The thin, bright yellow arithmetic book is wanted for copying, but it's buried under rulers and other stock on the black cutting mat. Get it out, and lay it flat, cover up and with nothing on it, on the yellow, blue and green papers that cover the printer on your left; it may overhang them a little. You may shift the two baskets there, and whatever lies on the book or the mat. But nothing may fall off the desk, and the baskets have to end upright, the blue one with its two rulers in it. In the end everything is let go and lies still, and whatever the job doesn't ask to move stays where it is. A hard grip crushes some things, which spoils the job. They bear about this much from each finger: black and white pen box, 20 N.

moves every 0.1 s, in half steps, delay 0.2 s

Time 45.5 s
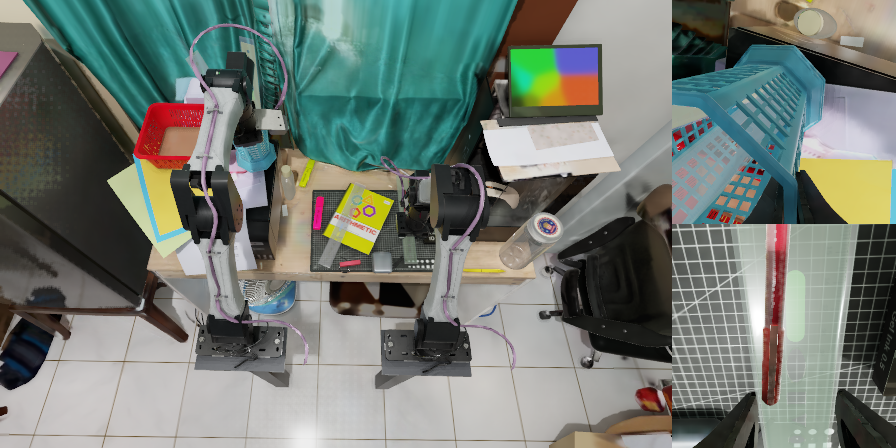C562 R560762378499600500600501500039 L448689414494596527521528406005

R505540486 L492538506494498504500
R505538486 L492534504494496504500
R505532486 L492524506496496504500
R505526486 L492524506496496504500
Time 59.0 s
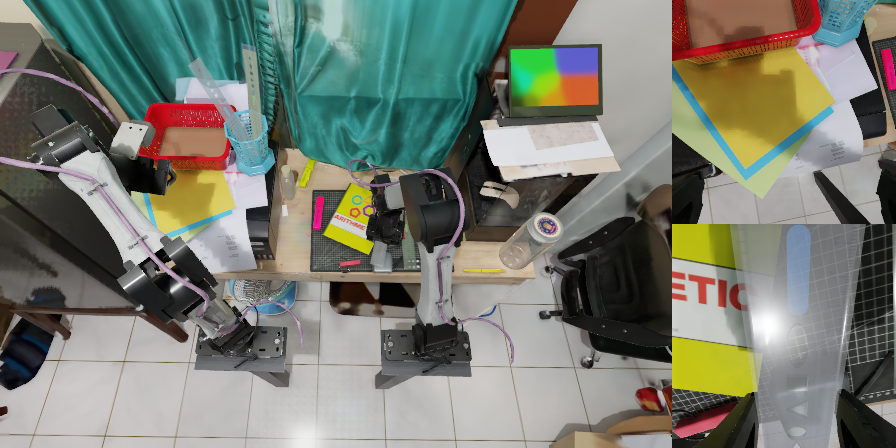C562 R541757371499600497597500476039 L405664370511585551597501478089

R579504489502480498500
R563504490502484498500
R563504490502484498500
R567504490502480498500
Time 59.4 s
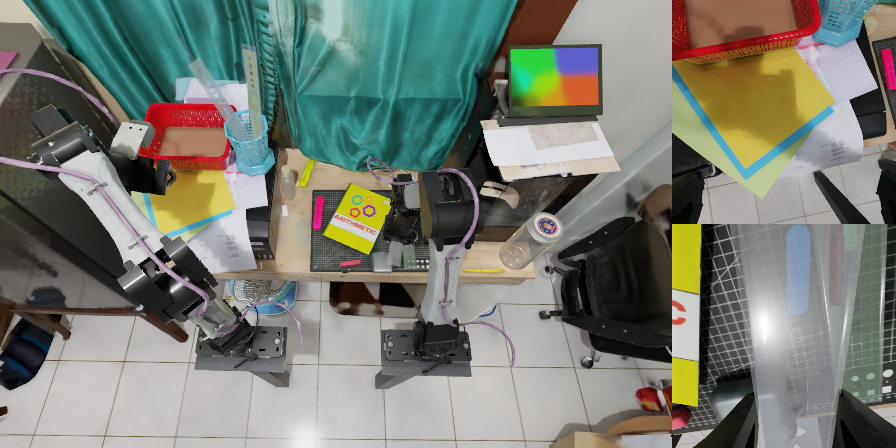C562 R553757370499600498598501481039 L405664370511585551597501478089

R579504487502480500500
R591506486502480498500
R585508487502480498500
R563510488500478498500
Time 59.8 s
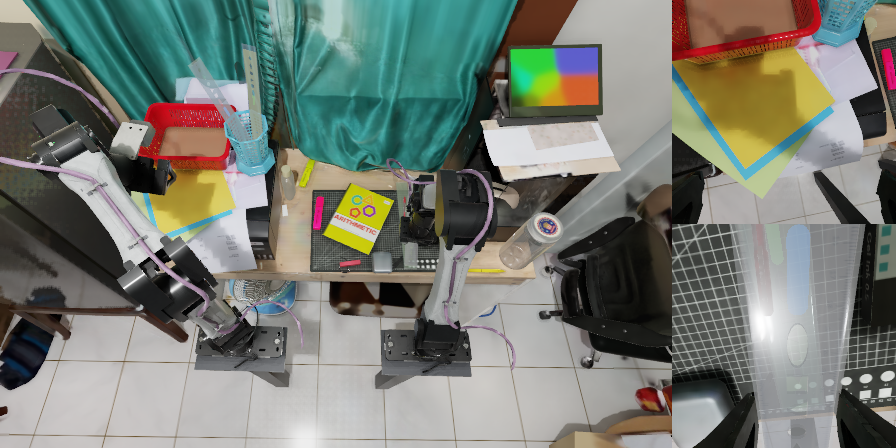C562 R565757370499600498599501487039 L405664370511585551597501478089

R549518489500480498500
R540526491500484498500
R534532494500486500500
R522534493498490500500
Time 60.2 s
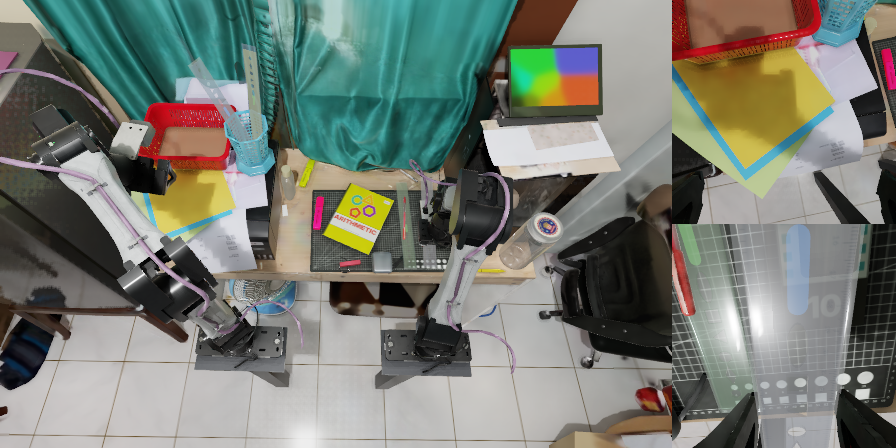C562 R574757369499600500600501494038 L405664370511585551597501478089

R515540491496494500500
R506540494
R504540494
R504540494
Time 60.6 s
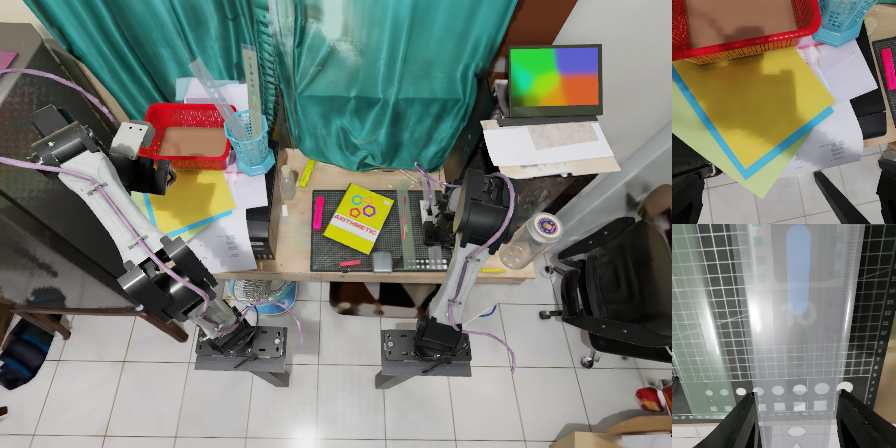C562 R578760369499600500600501498038 L405664370511585551597501478089

R506540494
R506540494
R505536492
R503530492
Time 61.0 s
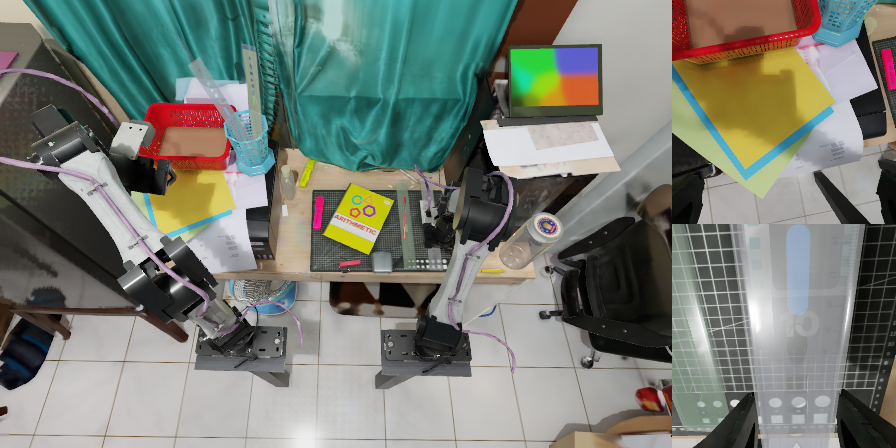C562 R578763369499600500600501499038 L405664370511585551597501478089

R501524492
R501522490
R499522490
R499524490
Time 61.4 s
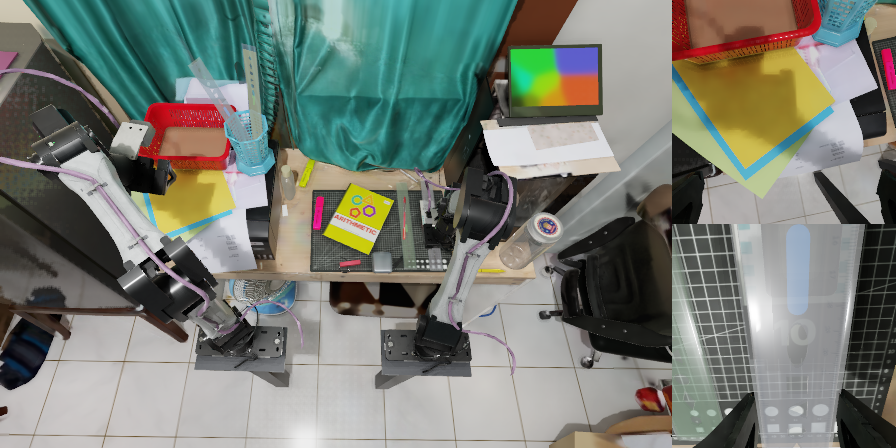C562 R578763369500600501600500499038 L405664370511585551597501478089

R499520490
R502512494
R502504498
hold
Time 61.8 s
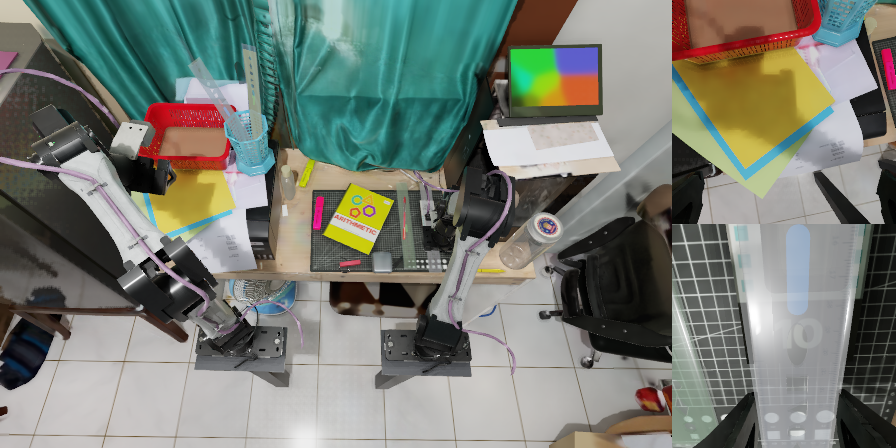C562 R578766368499600499600501499038 L405664370511585551597501478089

hold
hold
R500500496
R498500496
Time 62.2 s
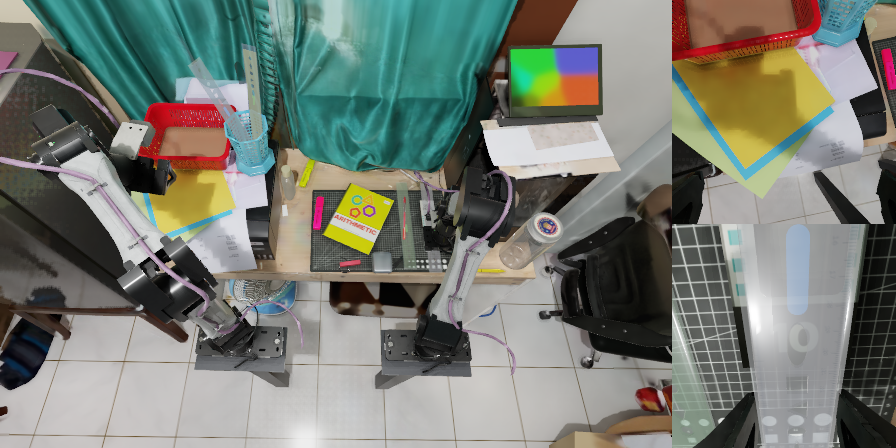C562 R579766368500600499600500499038 L405664370511585551597501478089

R498500496
R498500496
R498500496
R498500496
R498500496498500500526
R498500496498500500526
R500500496498500500516
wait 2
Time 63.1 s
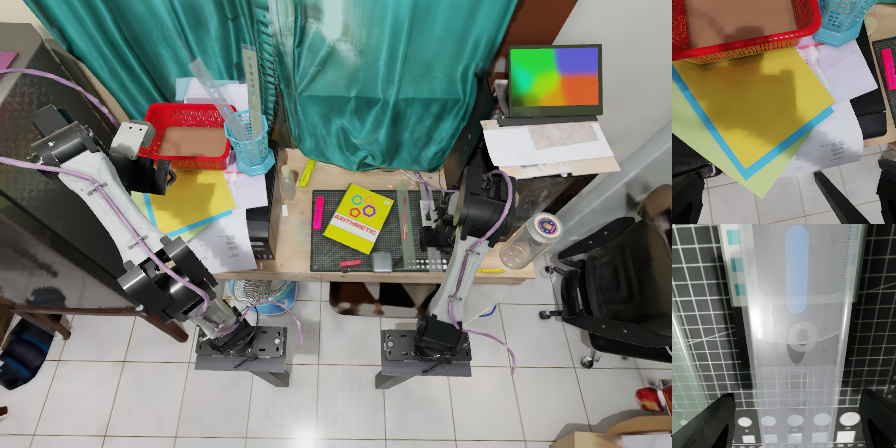C562 R579766368500600499600500499063 L405664370511585551597501478089

hold
R500484504
R503466514
R505444522
R510424531
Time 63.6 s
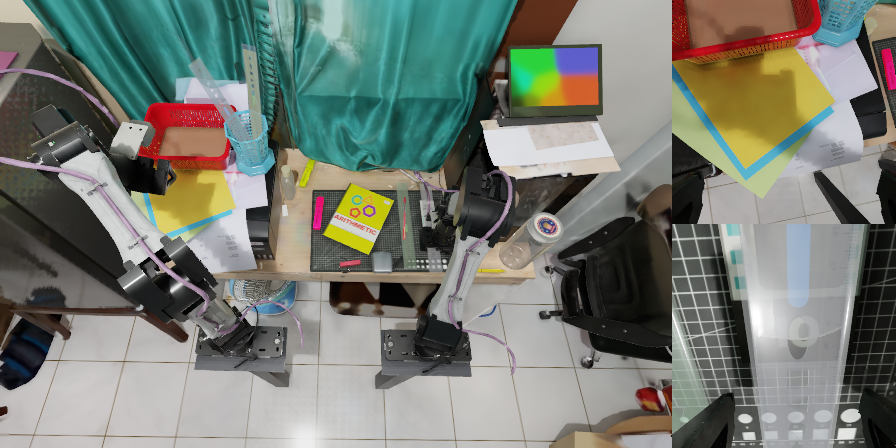C562 R578766367499600497600501499063 L405664370511585551597501478089

R496416530511494491500
R480420525515490487500
R453442515519482477500
R432464504520476471500
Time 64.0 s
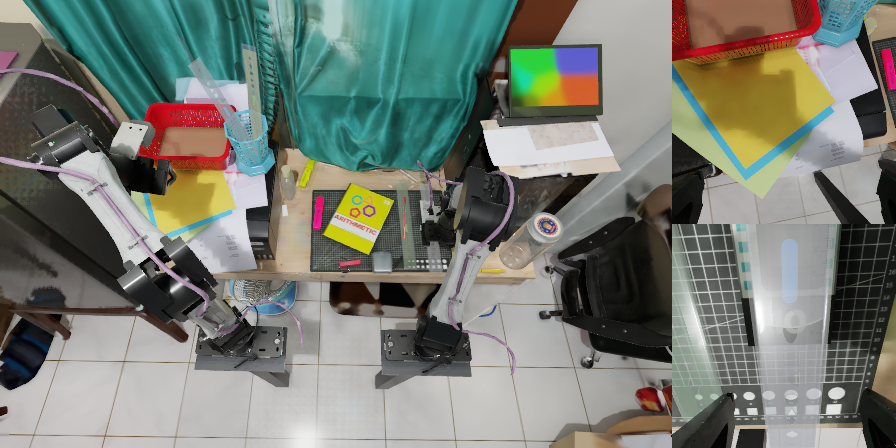C562 R579757371502600499600498501063 L405664370511585551597501478089

R426478505524476466500
R433480518532478464500
R440474534540480461494
R440470540542480463494
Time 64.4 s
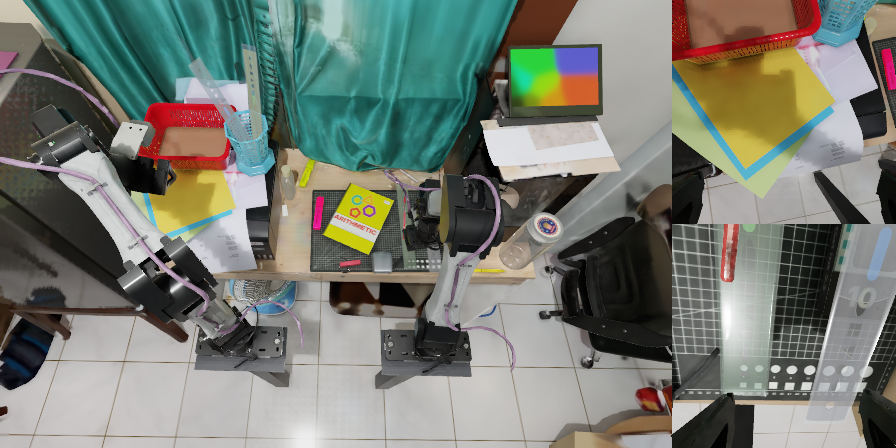C562 R565755366515599503597485519063 L405664370511585551597501478089

R438468540544480463495
R436468540544482463500
R434468536544482465500
R434468534544482465500
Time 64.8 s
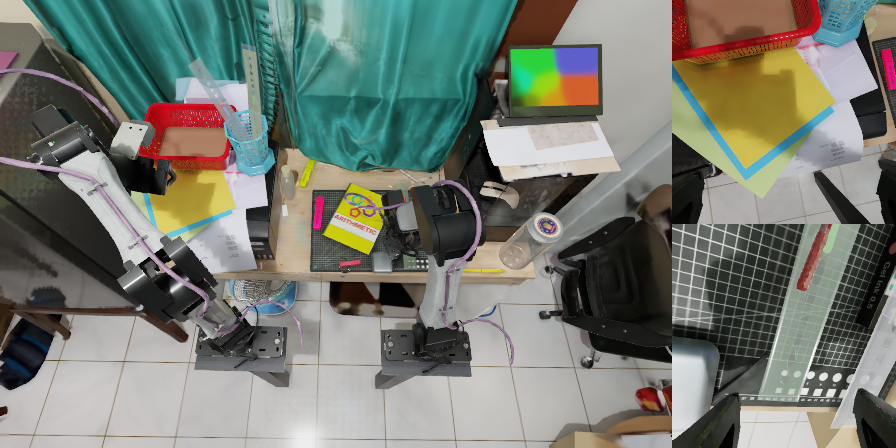C562 R553755366530593519588465533057 L405664370511585551597501478089

R434474530542482465500
R435482524540482465500
R435488520538482466495
R433486524540482467495
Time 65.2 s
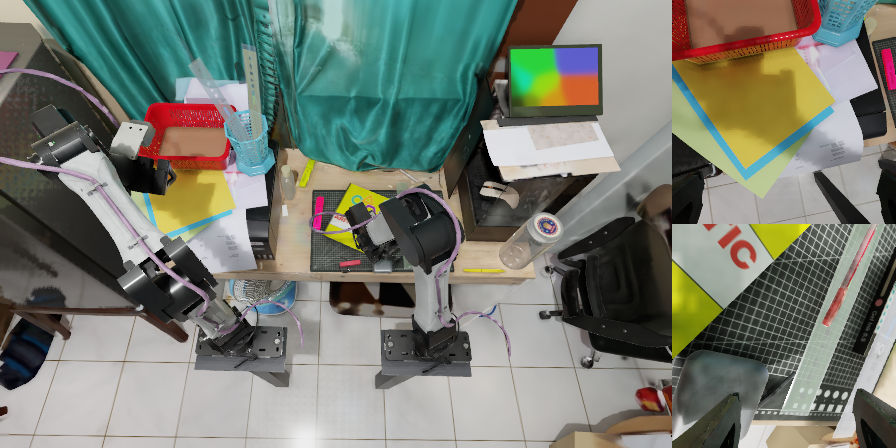C562 R540753367541583538573445540057 L405664370511585551597501478089

R426482533542482469500
R422480533542480469500
R424482531540480469500
R424482527540478469500
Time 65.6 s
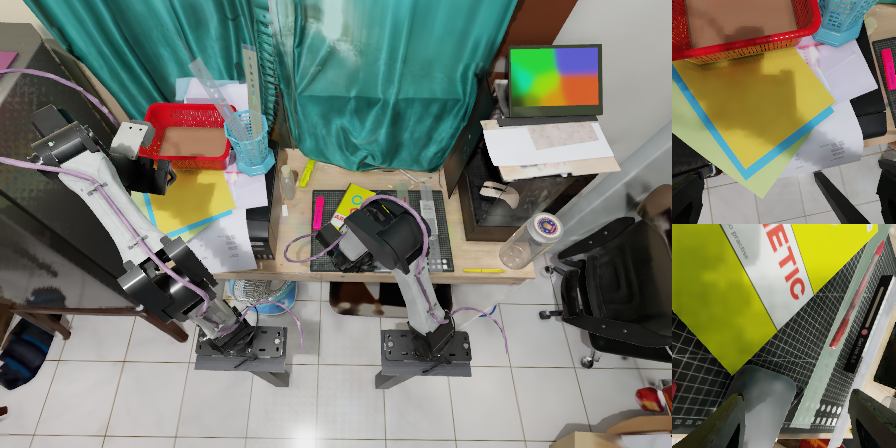C562 R528754367547569554556429543052 L405664370511585551597501478089

R427484523538478468500
R425484521538476468500
R425484519538476468500
R429482517534478468500
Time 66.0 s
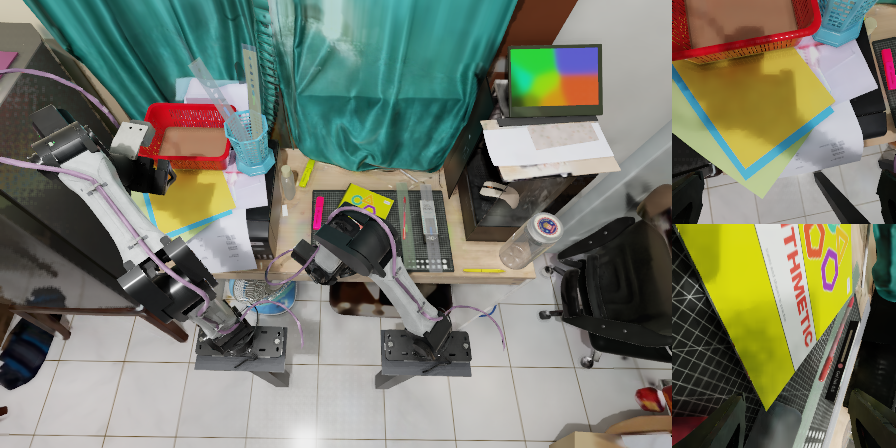C562 R516755369548553570537416539052 L405664370511585551597501478089

R449480515529484476500
R461484517527486480500
R469488516525486480500
R473492516523488485500
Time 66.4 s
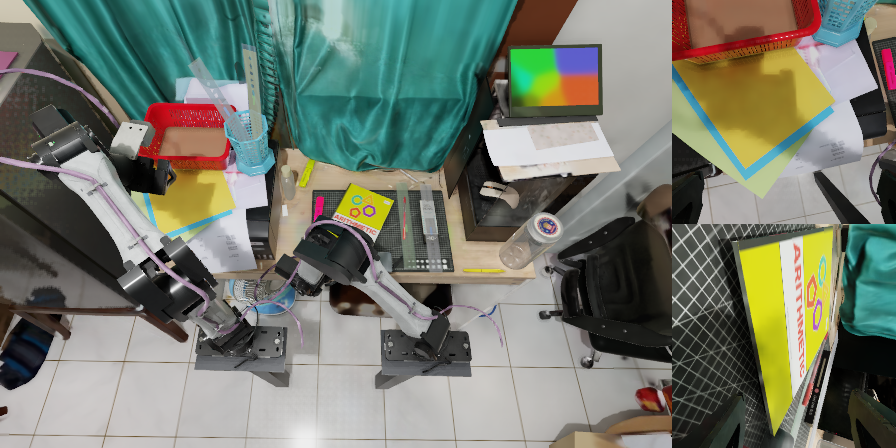C562 R507756370545539580520408534052 L405664370511585551597501478089

R475496516519492491500
R479496519516496499500
R483500519514500503500
R487502517512500503500
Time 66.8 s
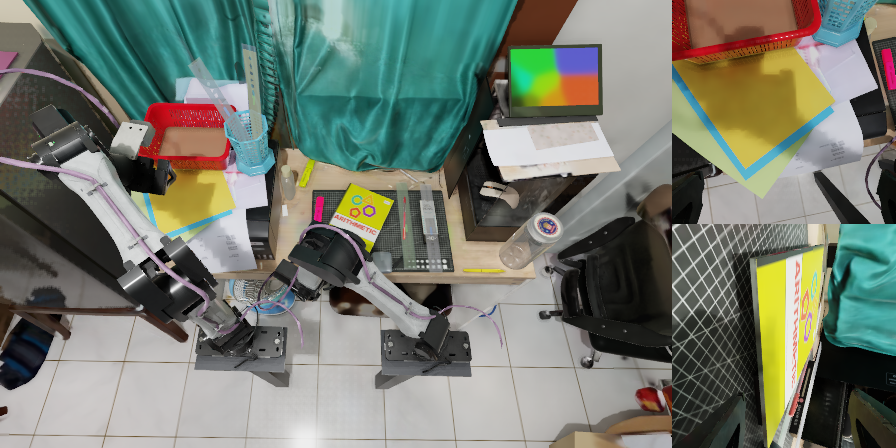C562 R505758371544532584511405531052 L405664370511585551597501478089

R491504517512502503500
R493504516512502503500
R493504516512502503500
R495500514510502503500
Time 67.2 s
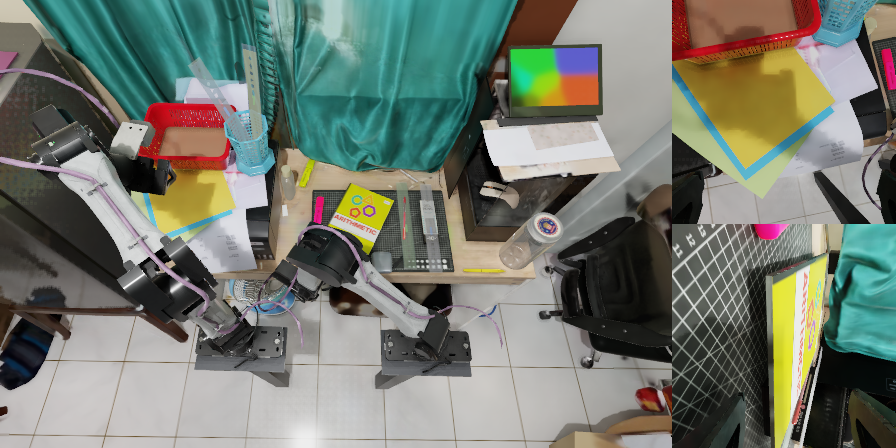C562 R504760372543532585510405531052 L405664370511585551597501478089

R495494512510502503500
R495490510510502503500
R495488510510502503500
R495488510510502503500
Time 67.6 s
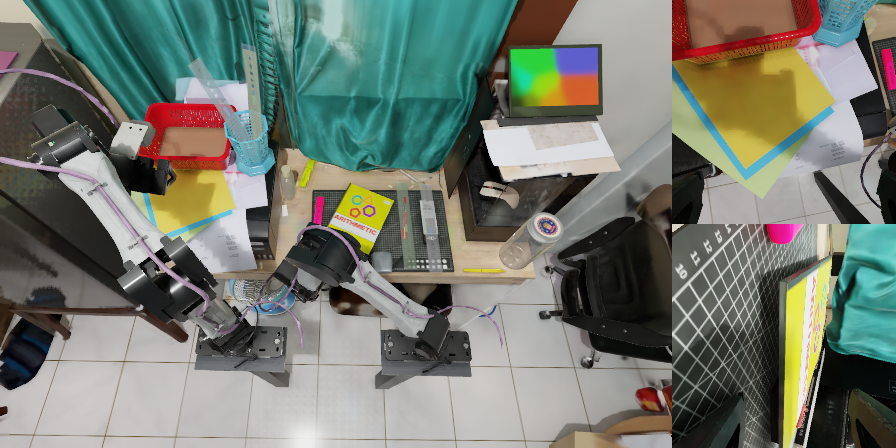C562 R504761372543532585510405530052 L405664370511585551597501478089

R495488508510502503500
R497490508510502503500
R498494506506502502500
hold
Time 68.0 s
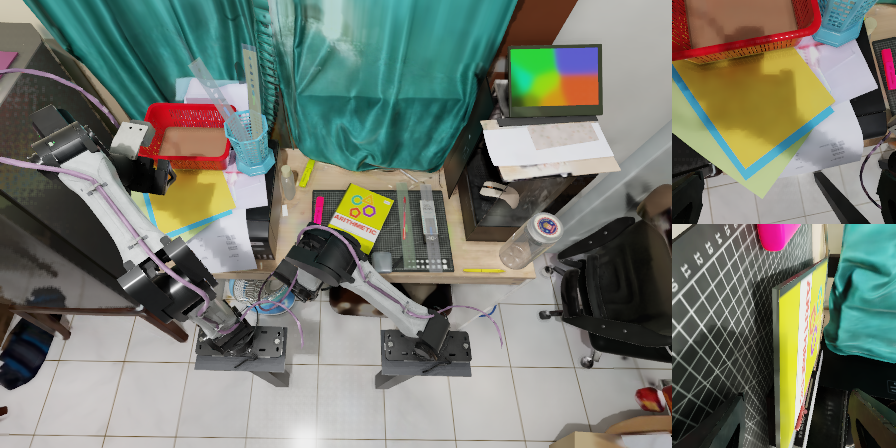C562 R503760373542530586511405528052 L405664370511585551597501478089

hold
hold
hold
hold
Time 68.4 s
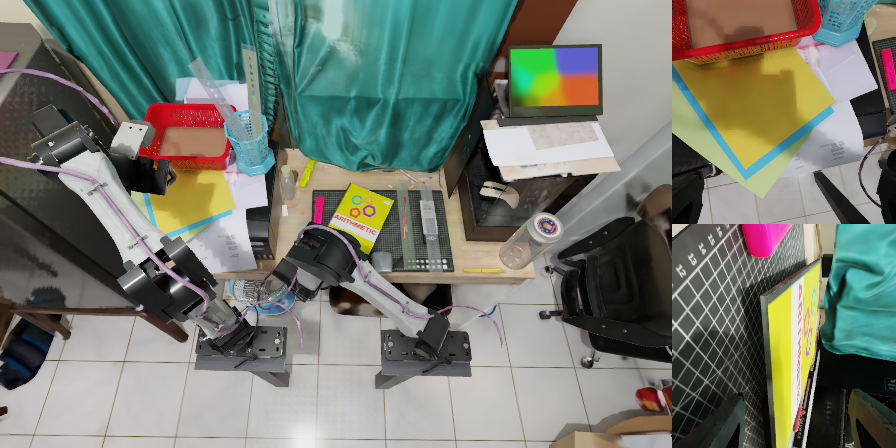C562 R503760374543528586512404526052 L405664370511585551597501478089

R506504506
R513508511
R519508523
R524508531
R522506539
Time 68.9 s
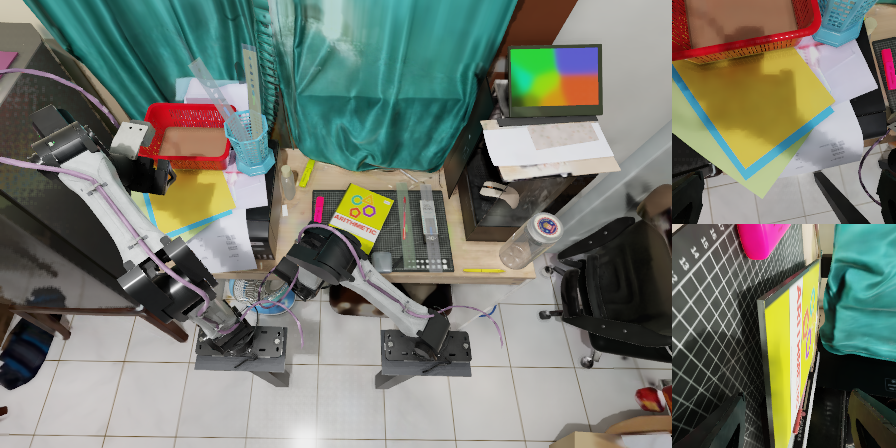C562 R504760375543528586512404525052 L405664370511585551597501478089

R517504543
R506504536498494504500
R500504526496492504500
R493504514496492504500
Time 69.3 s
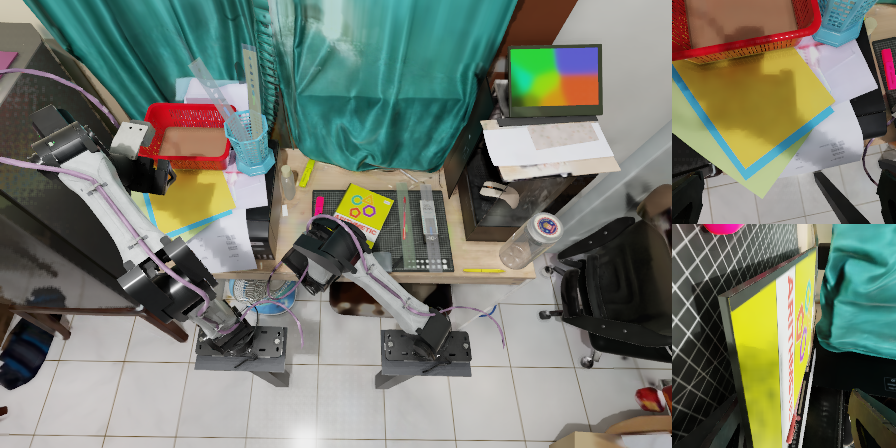C562 R510761382546526585511404524052 L405664370511585551597501478089

R491502509498494504500
R492502504498494504500
R494502504498496504500
R494502504498496504500
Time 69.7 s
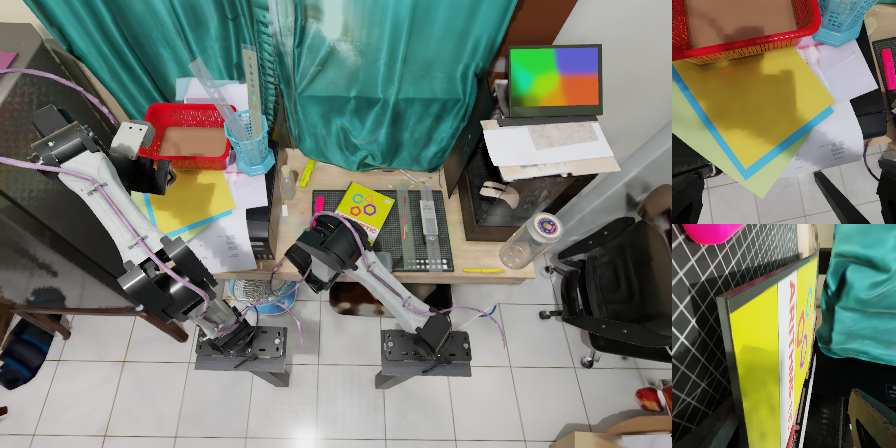C562 R509761383545527585510404525052 L405664370511585551597501478089

R496502502498496504500
R496502502
hold
R498496502498498502489
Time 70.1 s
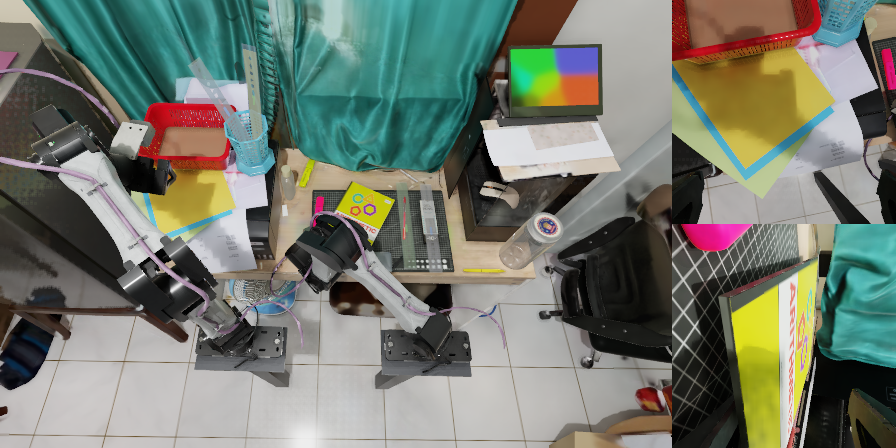C562 R509761384544527586510404525052 L405664370511585551597501478089

R498490502498498502489
R500480504500500502484
R498472506502500502489
R497462510504502502484
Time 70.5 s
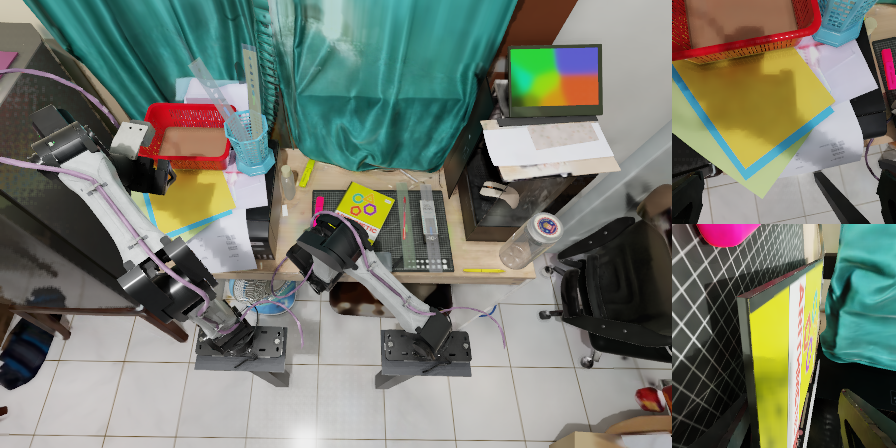C562 R510762383543529586510404528037 L405664370511585551597501478089

R493454512504502504489
R489446517506502506483
R489444517506502506488
R491454513506502504484
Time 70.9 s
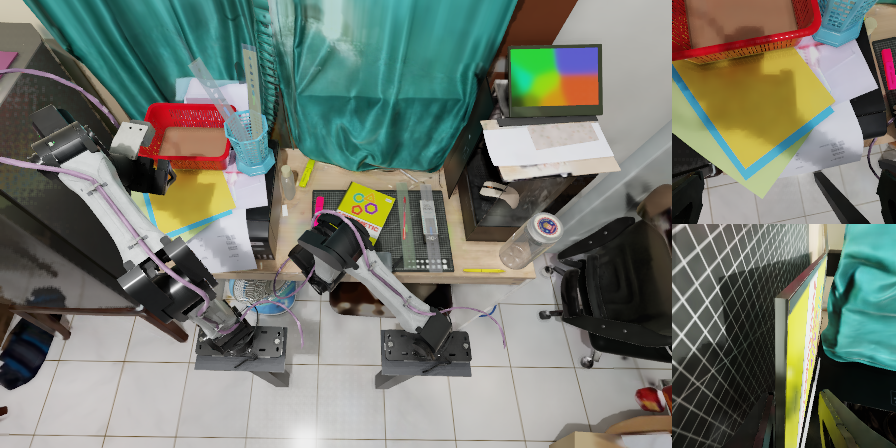C562 R511761383543530585510405528016 L405664370511585551597501478089

R493466508504502502490
R492474506502500502495
R494486502
R492490503
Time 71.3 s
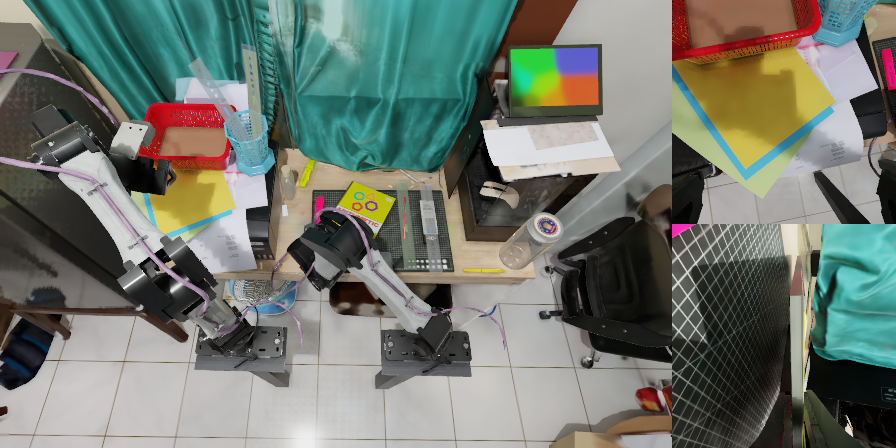C562 R510756385544527586511404524005 L405664370511585551597501478089

R492490503
R490470497
R488450493
R487432489
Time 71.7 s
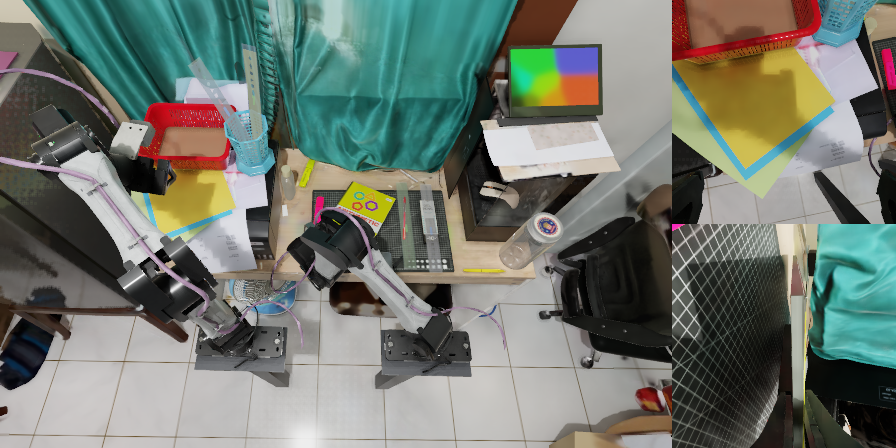C562 R510755385544528585511404526005 L405664370511585551597501478089

R487424487
R491436491508504499497
R498452496510506499497
R502470500512508499497
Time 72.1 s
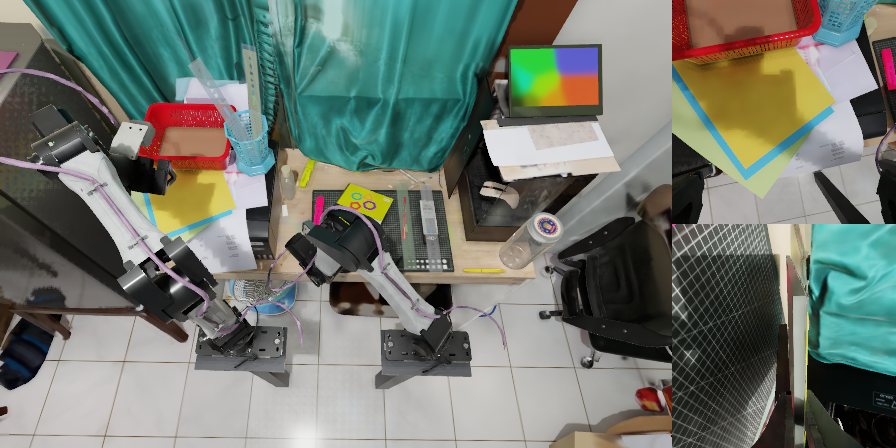C562 R509747383541533585511406531004 L405664370511585551597501478089

R504476500512508497497
R502472502514508499497
R500470504514508499497
R500470504514506499497
